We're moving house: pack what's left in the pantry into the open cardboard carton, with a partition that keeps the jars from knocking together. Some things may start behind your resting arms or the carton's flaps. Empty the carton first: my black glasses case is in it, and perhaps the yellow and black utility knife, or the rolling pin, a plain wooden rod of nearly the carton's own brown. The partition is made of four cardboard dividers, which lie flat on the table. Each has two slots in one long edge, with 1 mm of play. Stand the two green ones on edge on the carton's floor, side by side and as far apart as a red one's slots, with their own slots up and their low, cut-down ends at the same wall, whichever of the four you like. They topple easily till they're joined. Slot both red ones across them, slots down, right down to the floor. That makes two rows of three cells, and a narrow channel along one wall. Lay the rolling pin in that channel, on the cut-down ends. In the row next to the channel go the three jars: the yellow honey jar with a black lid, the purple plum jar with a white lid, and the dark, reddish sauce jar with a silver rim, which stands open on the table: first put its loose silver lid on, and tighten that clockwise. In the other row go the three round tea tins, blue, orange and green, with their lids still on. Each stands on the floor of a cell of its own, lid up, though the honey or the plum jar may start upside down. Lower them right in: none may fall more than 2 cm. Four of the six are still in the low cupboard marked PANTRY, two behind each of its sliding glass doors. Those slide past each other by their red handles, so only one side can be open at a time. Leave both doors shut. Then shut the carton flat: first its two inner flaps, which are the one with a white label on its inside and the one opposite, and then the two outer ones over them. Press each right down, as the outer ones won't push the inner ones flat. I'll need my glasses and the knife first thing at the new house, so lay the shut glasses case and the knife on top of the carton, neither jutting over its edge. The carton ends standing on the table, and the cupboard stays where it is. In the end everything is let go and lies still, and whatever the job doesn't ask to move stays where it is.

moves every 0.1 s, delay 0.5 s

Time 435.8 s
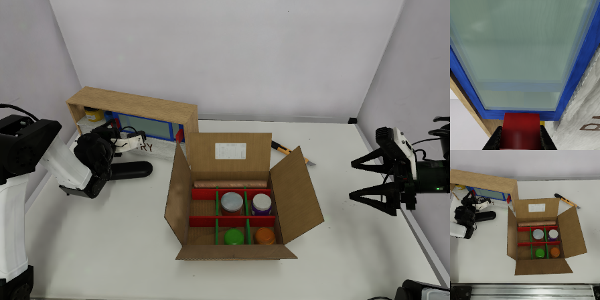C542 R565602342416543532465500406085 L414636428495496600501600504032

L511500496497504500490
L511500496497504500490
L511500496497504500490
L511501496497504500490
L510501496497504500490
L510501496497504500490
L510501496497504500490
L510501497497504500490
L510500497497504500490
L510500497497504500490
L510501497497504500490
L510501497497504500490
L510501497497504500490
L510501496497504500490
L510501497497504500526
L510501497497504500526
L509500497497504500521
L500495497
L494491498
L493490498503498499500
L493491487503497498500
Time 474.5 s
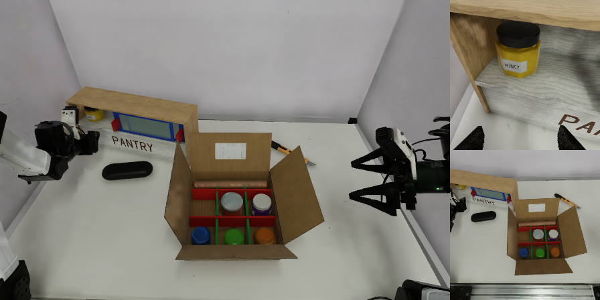C542 R565602342416543532465500406085 L391644427500532595600497501068

L496487507505501503500
L496487506505501503500
L496487505505501503500
L496487505505501503500
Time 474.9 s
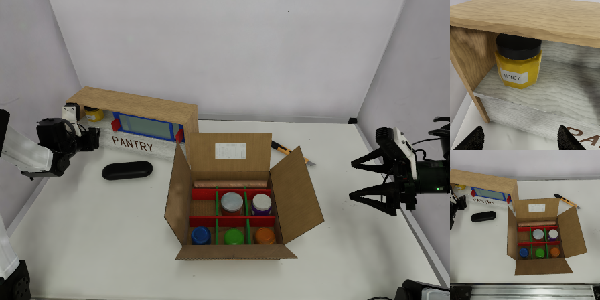C542 R565602342416543532465500406085 L390642431500529596600497501068

L496487505505501502500
L496488504505501501500
L498491503504500501500
L499495501
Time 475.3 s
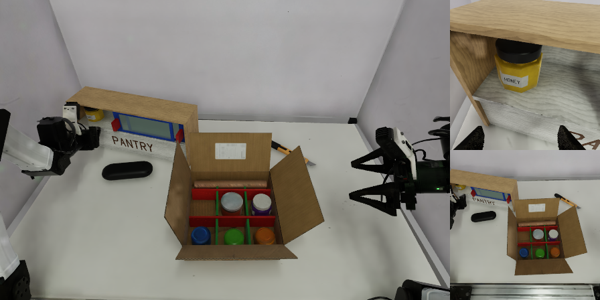C542 R565602342416543532465500406085 L390643431500530596600497501068

L501498501
hold
hold
hold
